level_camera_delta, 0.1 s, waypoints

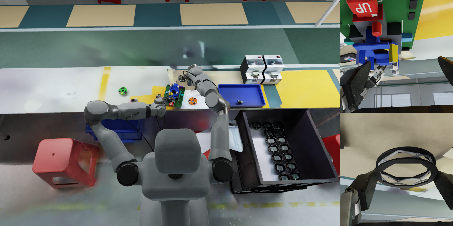R 102 1226 995, -27 80 54, -90 -1 -44, 69. L -27 1149 768, 16 61 78, -98 1 20, 83. Camera 1257, 0 88 47, 100 0 0

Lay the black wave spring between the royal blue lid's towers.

R496451490500488499488 L466479487500501500499
